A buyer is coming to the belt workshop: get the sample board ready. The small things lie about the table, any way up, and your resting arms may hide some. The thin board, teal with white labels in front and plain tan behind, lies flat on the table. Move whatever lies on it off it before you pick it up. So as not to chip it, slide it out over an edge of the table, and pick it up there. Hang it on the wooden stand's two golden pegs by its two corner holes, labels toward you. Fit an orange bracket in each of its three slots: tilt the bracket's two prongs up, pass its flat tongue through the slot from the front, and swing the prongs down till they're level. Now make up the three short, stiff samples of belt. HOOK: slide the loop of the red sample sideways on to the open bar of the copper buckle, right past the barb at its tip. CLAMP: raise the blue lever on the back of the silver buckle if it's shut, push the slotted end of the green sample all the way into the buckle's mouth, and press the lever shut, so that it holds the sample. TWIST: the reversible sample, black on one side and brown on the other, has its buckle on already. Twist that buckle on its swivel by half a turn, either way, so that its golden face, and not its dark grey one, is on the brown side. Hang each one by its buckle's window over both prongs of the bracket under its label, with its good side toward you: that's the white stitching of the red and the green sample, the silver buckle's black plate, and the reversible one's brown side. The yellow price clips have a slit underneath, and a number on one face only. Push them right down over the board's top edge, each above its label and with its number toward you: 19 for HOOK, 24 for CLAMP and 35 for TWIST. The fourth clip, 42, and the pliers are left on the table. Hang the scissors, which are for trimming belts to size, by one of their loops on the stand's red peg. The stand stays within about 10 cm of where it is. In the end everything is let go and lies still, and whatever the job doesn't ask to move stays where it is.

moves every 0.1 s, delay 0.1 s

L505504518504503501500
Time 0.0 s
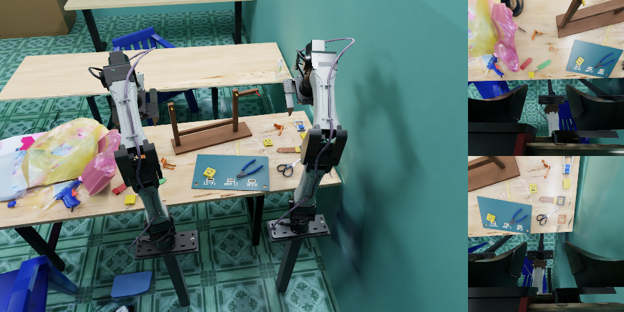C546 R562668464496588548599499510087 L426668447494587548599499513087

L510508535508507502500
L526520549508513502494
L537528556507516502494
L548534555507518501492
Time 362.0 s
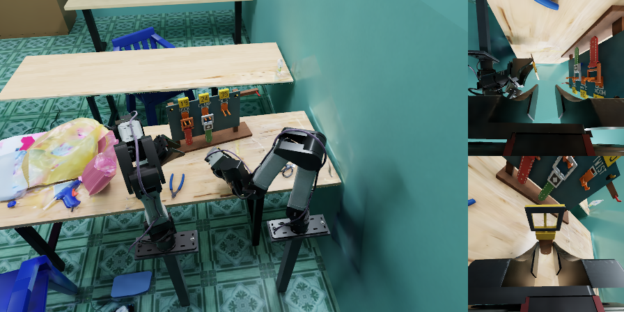C546 R494723454466522592570441540030 L454703449558575532457494590038

R437479502514498505490
R440491497512498504490
R452494498510499506490
R462492500508501509490
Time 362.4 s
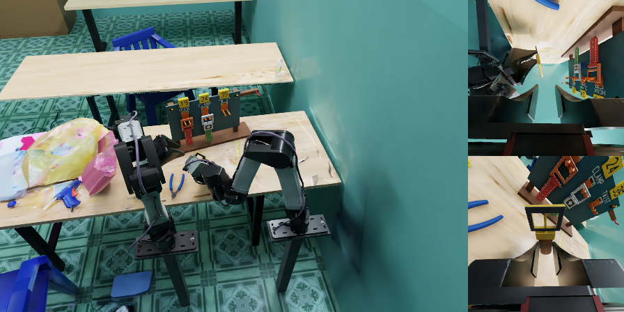C546 R476726453462517591562432539030 L454703449558575532457495590038

R476482504507503512490
R483476504506503513490
R487474503505503513490
R488475503505503512490
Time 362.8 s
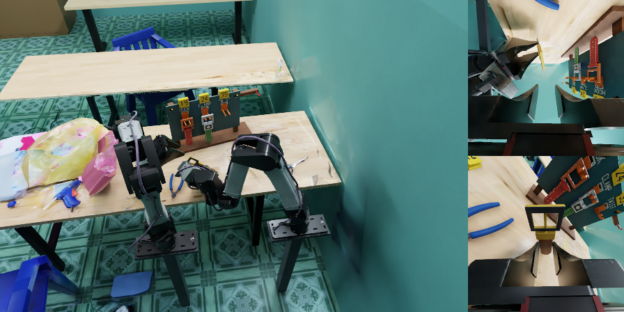C546 R472730453461515591561430538030 L454703449558575532457495590038

R488475502505502512490
R488476502504502512490
R489479502504501511490
R493485501503501508490
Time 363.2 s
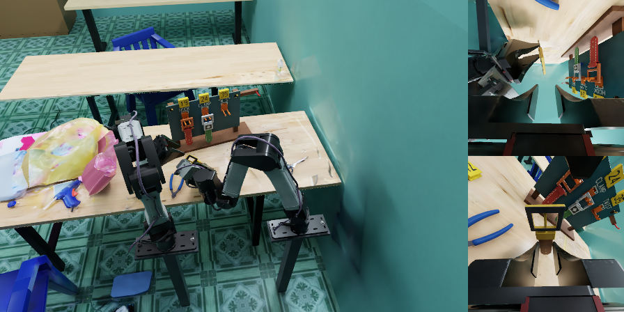C546 R470726453462512592565433536030 L454703449558575532457495590038

R497490501502501505490
R498496500
hold
hold
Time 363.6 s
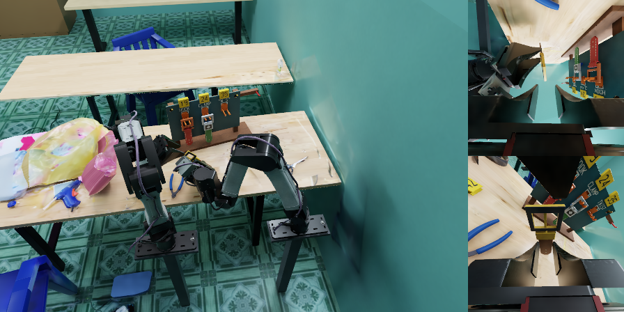C546 R469723453463507592569436533030 L454703449558575532457494590038

hold
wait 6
L505509501496503500500
L510518500491506499500
L512524500488506497500
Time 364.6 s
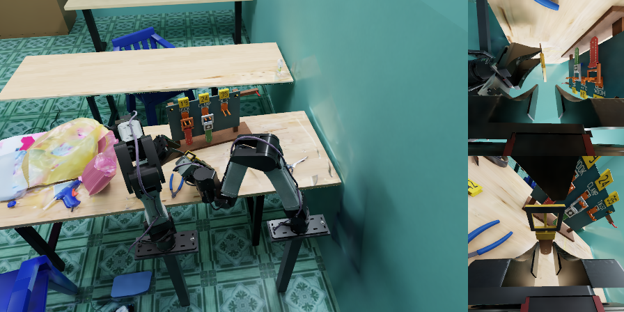C546 R468723453463507592570436533030 L454704449559575531458496590038

L513527498487506497500
L509518496491504498500
L507510496495503500500
L505504496497502501500
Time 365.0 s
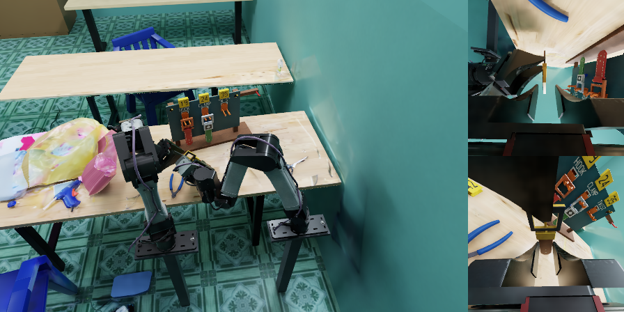C546 R468723453463507592570436533030 L456711450563575521461507592038

L505503496498502501500
L505503496498502501500
L504503496498502501500
L504502496
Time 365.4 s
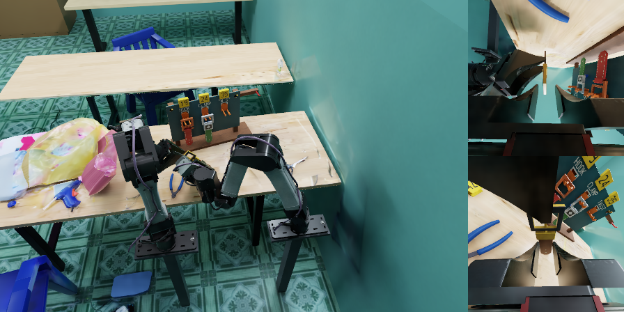C546 R468723453463507592570436533030 L457711450563575520462507592038

L502502497
L501501497
L501501498
L501501498
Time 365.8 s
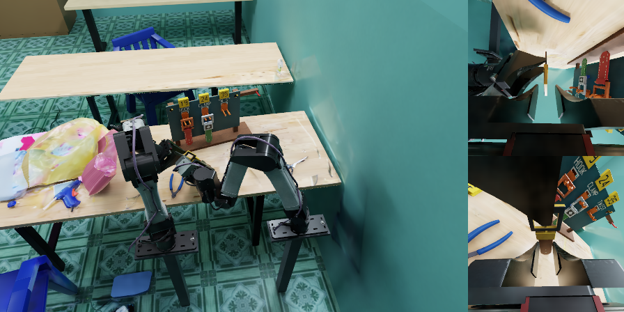C546 R468723453463507592569436533030 L457711449562576519463507593038

L501500498
L501500498
L501500498
L501500498
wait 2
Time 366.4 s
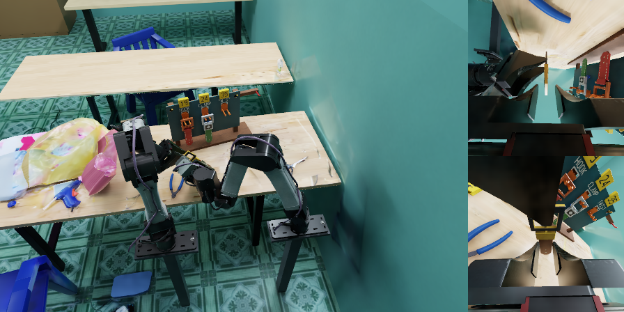C546 R468723453463508592569436533029 L457711449562576519463508593038

hold
L500500500499500499463
L500500500499500499463
L500500500500500500482
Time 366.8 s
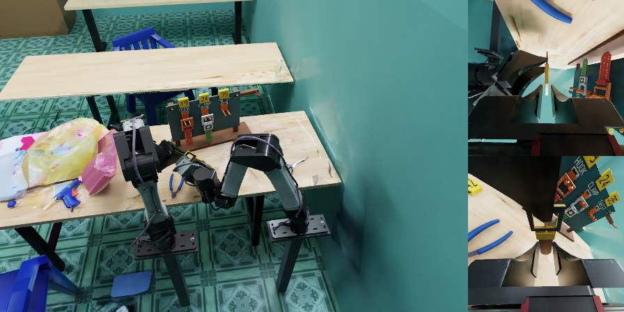C546 R468723453463508592569436533029 L457711449562576518463508593013

L500500500500500500495
L500500500500500500495
L500500500500500500495
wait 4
L500500500503504501495
L500500499507507501495
L500500499514516503495
L500500498520523505495
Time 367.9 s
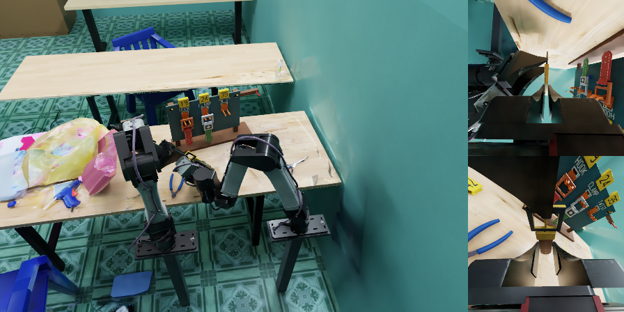C546 R468723453463508592569436533029 L457711449562576518466506594007

L500500499527531507495
L500500499531536508495
L500500499535541509495
L500500499536543509495
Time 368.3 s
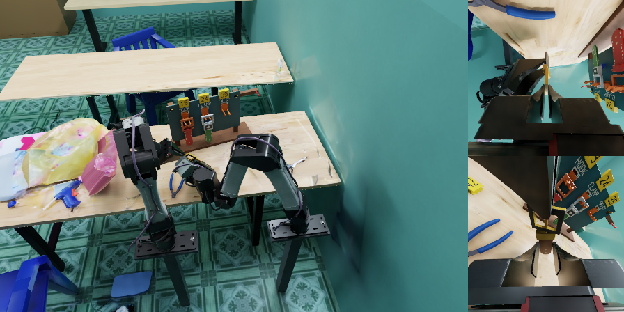C546 R468723453462508592569435533029 L457711449562576518492483598007

L500500499538544510495
L500501499538545510495
L500501499538545510495
L500501500538546510495
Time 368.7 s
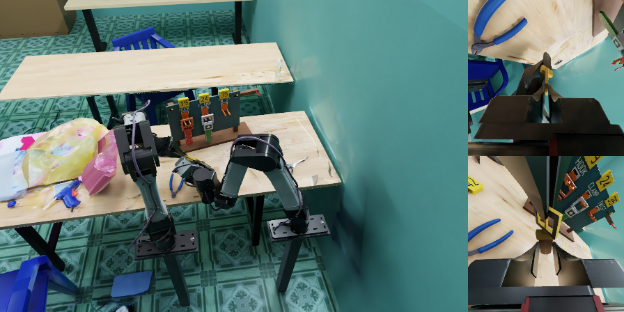C546 R468723453462508592568435533029 L457711450562576519534453581007

L499501500538545509495
L499501500538545509495
L499501500538545510495
L499500500538545510495
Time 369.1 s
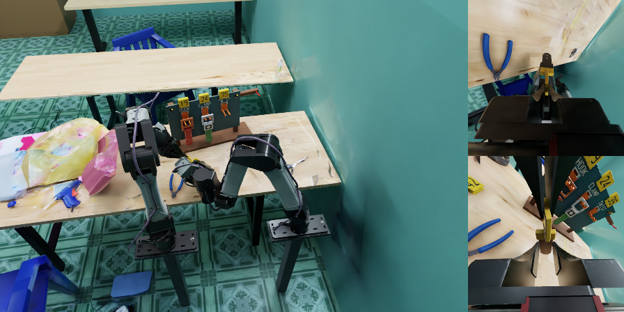C546 R468724453462508592568435534029 L457711450562576519566436539007

L499498500539545511495
R500498500 L499495501541545511495
R500497500 L499494501541545512495
R500496500 L499493501542545512495
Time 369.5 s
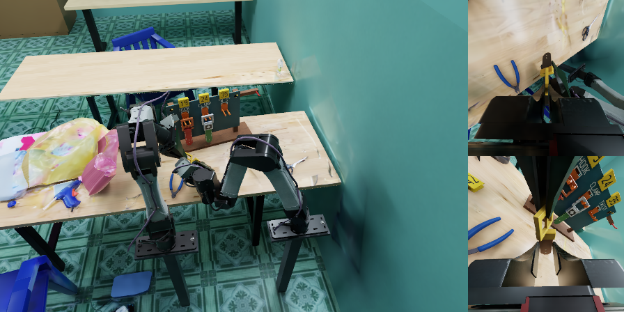C546 R468724453462509592567434534029 L458711451563576519578439485007

R500496500 L499496499541545511495
R500496500 L499499496539545511495
R500497500 L500499496538543510495
R500497500 L500499496536540509495
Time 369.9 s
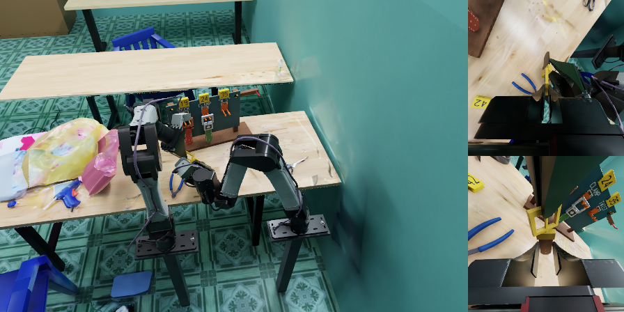C546 R468724453462509592567435534029 L458711450563576519566461435007

R500497500 L500499498530533508495
R500497500 L500498500524527506495
R501497501 L500499501517518504495
R500497501 L500499501512512503495
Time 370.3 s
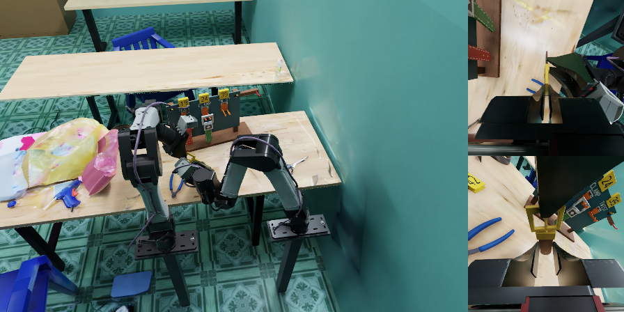C546 R468724452462509592567434534029 L458711450563575518544485411006

R501497501 L500499501508507502495
R501497501 L500499501507504501495
R500497500 L500499501506503501495
R500497500 L500499501505503501495
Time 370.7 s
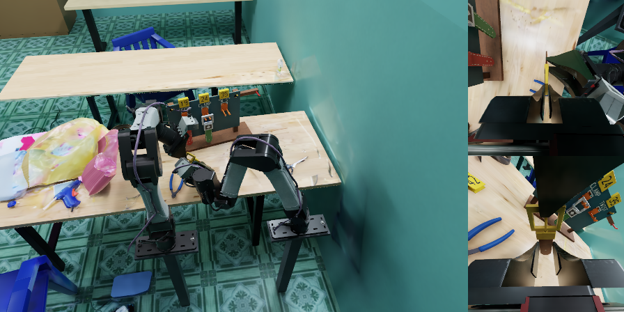C546 R468724452462509592567435534030 L458710450563575518538490408006

R501497500 L500499501504502501495
R501498500 L500499501503502500495
R501498500 L500500501503501500495
R501498500 L500500502
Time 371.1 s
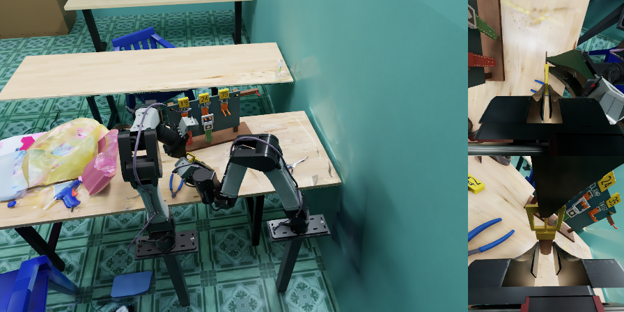C546 R468724452462508592568435534029 L458710450563575519537492408006

hold
L500500502
L499500502
L500500502
L499500502
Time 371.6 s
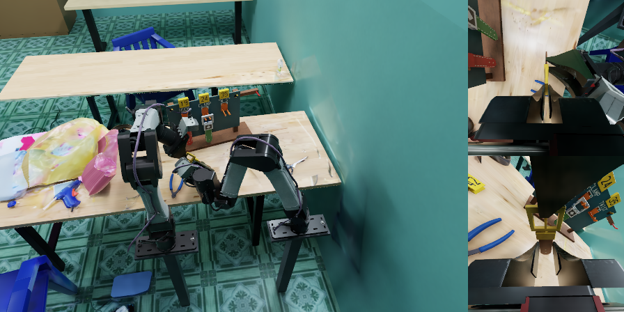C546 R468724453462508592568435534029 L458710450563575519537493407006

L499500502
L500500498499501500514
L500500494498502500514
L491491495499500500511
R501506500499500497490 L483481496498497500500
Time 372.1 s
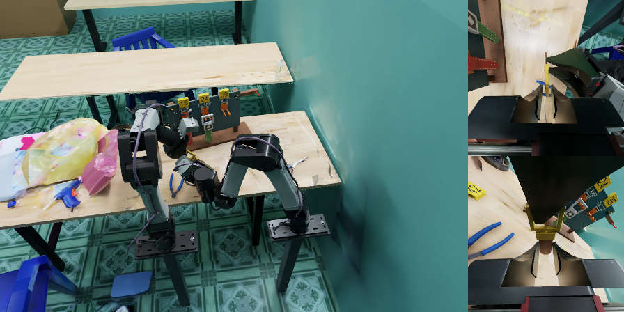C546 R467721453461505592571438533029 L459710450563575519533496406019

R499513499498498495490 L479475497497494500500
R496515498497496495490 L477471501498493500500
R498509509494494502490 L483480504498492500500
R501503521492493508490 L487488510499490500500
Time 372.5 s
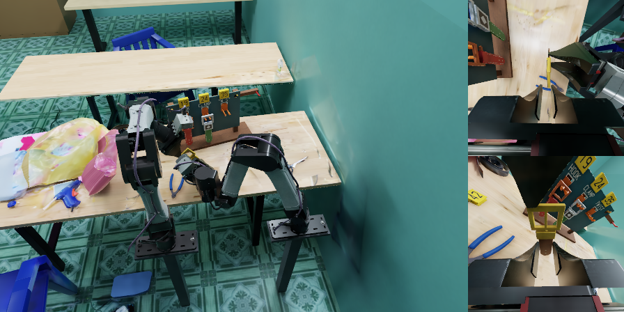C546 R467720453461504592573441534030 L453704451562575522534500406019

R515497536489494513490 L485499516500482502506
R524493543488495515490 L478505526504473505506
R528492542489494518490 L472503530510463504515
R526494539490493521490 L470496531515457502512
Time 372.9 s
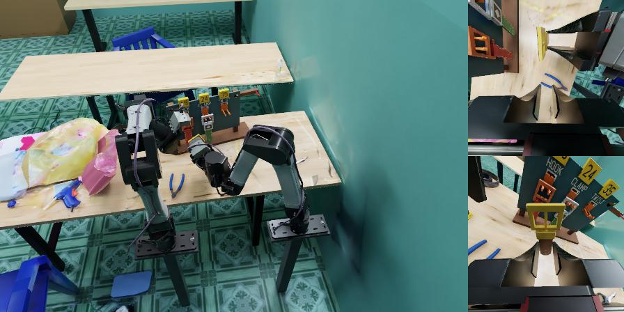C546 R475714467463503593584459535030 L450706454557576531543504410027

R524497535492492524490 L470484534521454497519
R524496534495491527490 L471475537525452493512
R530508532495493524490 L472467536528453486518
R535518530495494522490 L473460535531454482512
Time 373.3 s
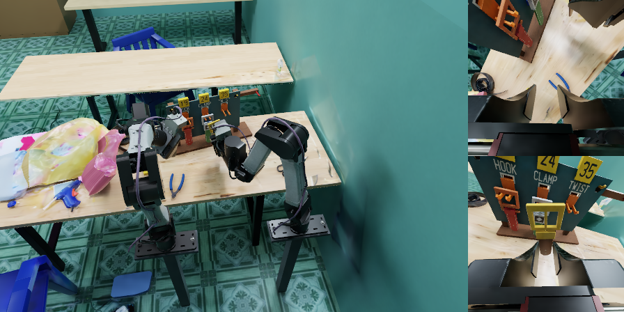C546 R490712482465500594592483535030 L444707457539569560571519432050

R532524522495496514490 L475450531535457476519
R527529515495497507490 L478442526539460473512
R509522504496495503490 L484440516539466470518
R497515500497494501490 L489439508539472468512
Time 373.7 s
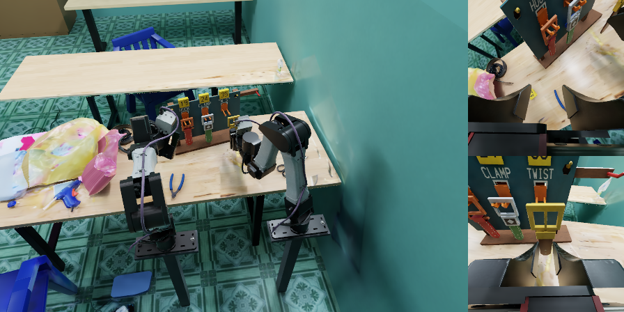C546 R504716491470499595595499530030 L439702461521545587592520468072

R488511505498494500490 L494452502532480473513
R486510513498495499490 L496464498524486478506
R484507518499496499490 L495470501517491484500
R483504521500496500490 L495472504513493488500
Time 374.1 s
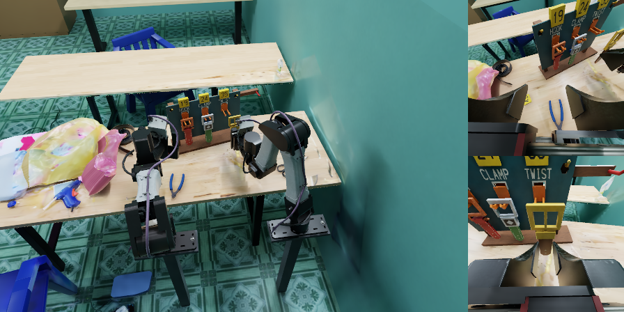C546 R503715493468497595595501532030 L440697459512520597599508486086

R486509514498496498490 L494473507510494491500
R490515508497496497490 L493476506509494493500
R492518505496496496490 L493478505508495493500
R492519504496496496490 L493479505507495493500
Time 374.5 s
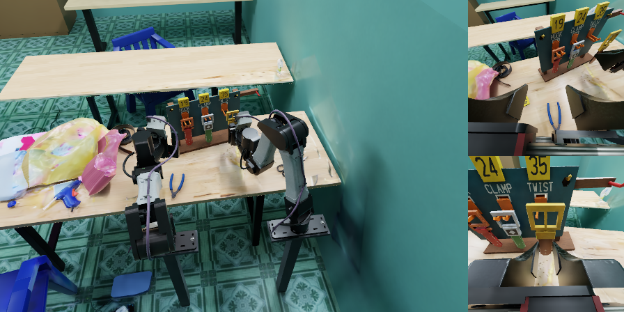C546 R501712496468494595595503532030 L440695459512516598599505487086

R493518504496497496490 L494482504506496494500
R493517504496497496490 L496486503505497495500
R494514503497497497490 L498489502503498497500
R496510502497498497490 L499492501
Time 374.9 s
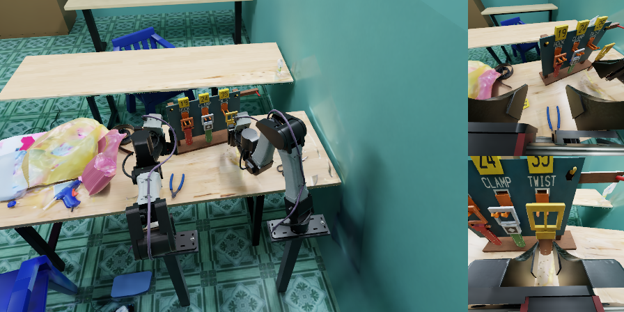C546 R500715496466495594594502534030 L438692460509511599600501491086

R498507501498499498490 L499495501
R499504501 L500495501
R500502500 L500495501
L500497501
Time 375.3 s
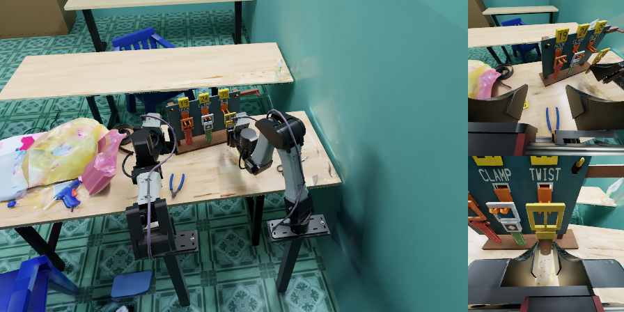C546 R499717497465498594594501535030 L438691460508510599600499492086

hold
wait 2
R500501501
hold
R499501504
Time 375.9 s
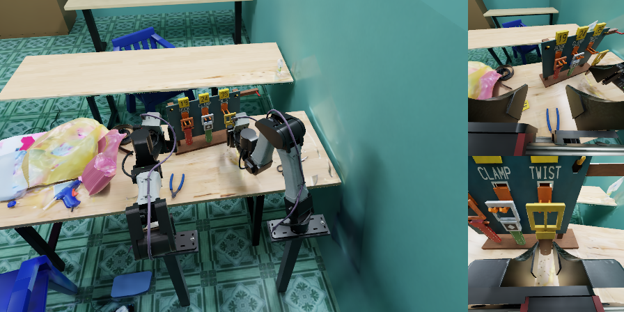C546 R499717497465498594594501535030 L438690460508509599600500492086

R498498507
R497498509
R497499510
R497501510
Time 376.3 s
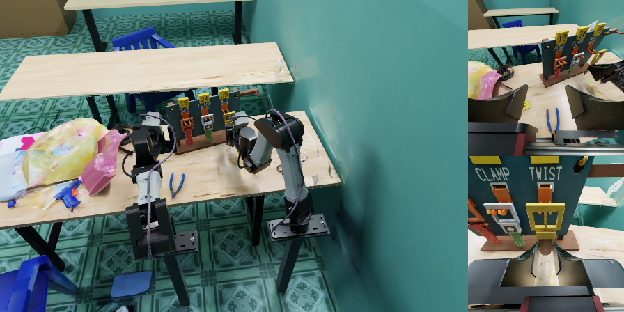C546 R498717499465498594594501535030 L438690460508509599600500492086

R497501510
R497500509
R497499509
R498500507
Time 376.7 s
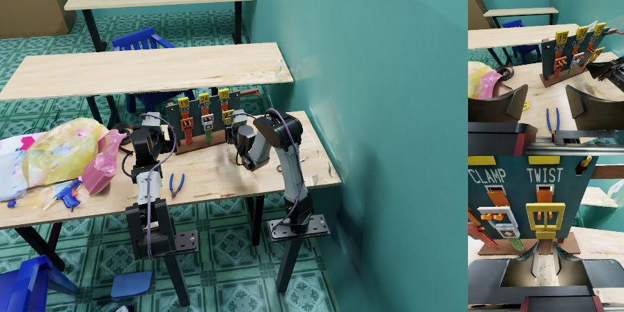C546 R497717502466497594594501534030 L438690460508509599600500492086

R499501505
R499501502
hold
hold
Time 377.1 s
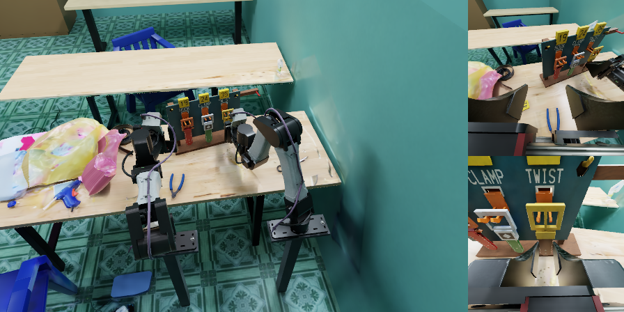C546 R497717503466498594594501534030 L438690460508509599600500492086

hold
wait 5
R498497506503500501490
R496494512506500502490
R496497514506500502490
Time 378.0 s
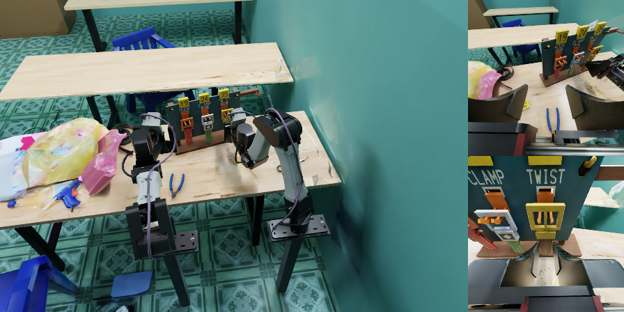C546 R496717504465498594594501535030 L438690460508509599600500492086

R497496513507500503490
R499499508505500502490
R499502505504500501490
R500500502503500501490
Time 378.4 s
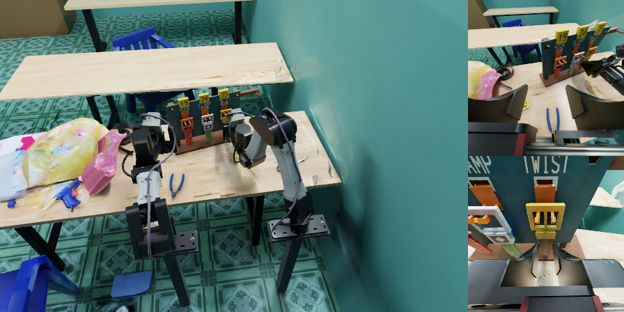C546 R495720508465497594594501535030 L438690460508509599600500492086

hold
hold
hold
hold
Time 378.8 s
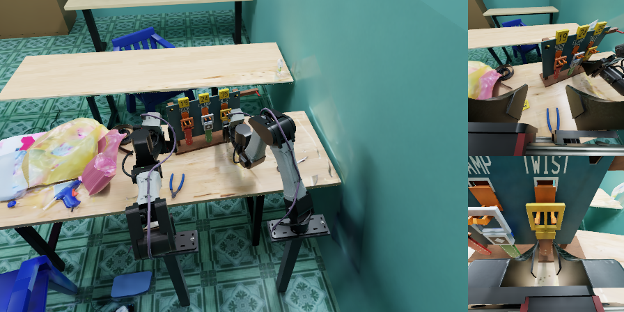C546 R495720508465496594594501535030 L438690460508509599600500492086

hold
hold
hold
hold
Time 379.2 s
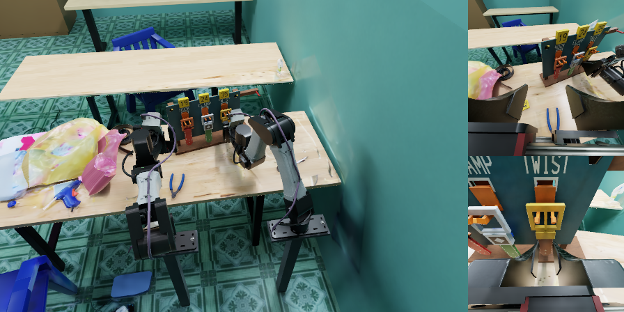C546 R495720508465495593594501535030 L438690460508509599600500492086

hold
hold
R501500499500500500514
R501500499500500500507
R502498500501501501523
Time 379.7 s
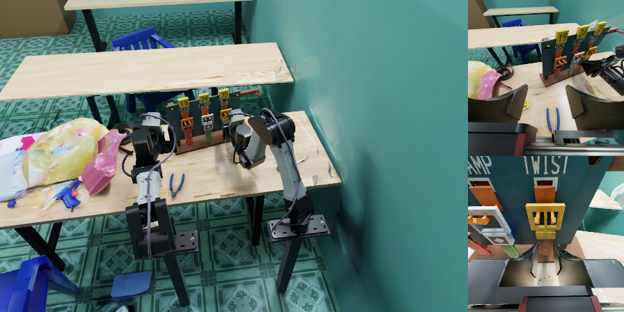C546 R495720509465494594594501535035 L438690460508509599600500492086

R502497500502501501516
R502497486501500501511
R501498473500499500500
R505503467498500499500
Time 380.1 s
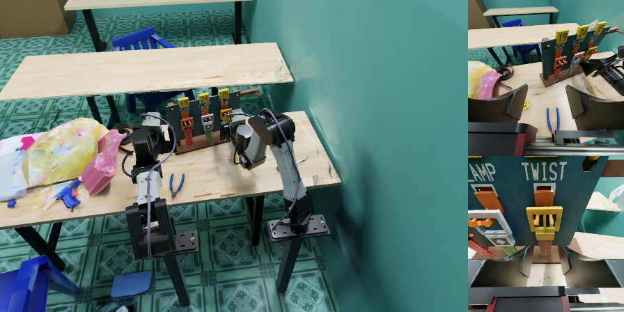C546 R496720507465493593594501535055 L438690460508509599600500492086

R508496469500502500500
R504490480501502497500
R504492490501502494500
R516504498497503479500
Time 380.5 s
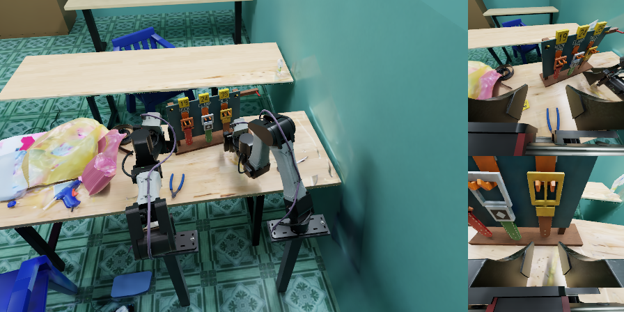C546 R499726499464500593593498536055 L438690460508509599600500492086

R530520501490504464500
R546522499486503448500
R559520497484502438500
R564513490482497433500
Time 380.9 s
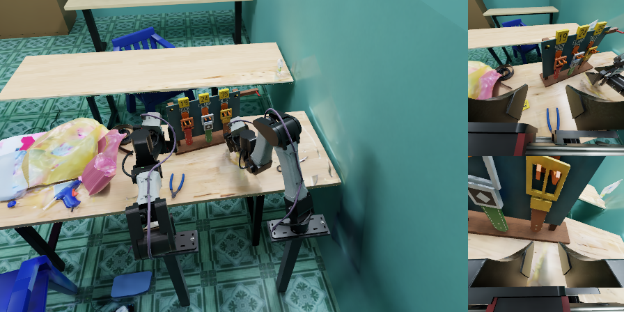C546 R506728501469513594589470534055 L438690460508509599600500492086

R564512483480493431500
R562510474477488432500
R560507468474484433500
R556503459471478437500
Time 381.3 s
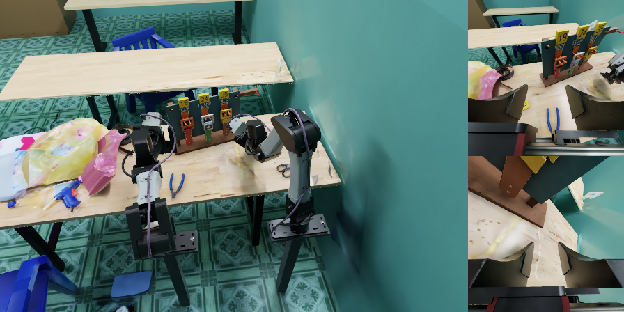C546 R525728499482539590555428543055 L438690460508509599600500492087

R553500452469474441500
R548499445468471449500
R544499439467470454500
R540500438467470458500
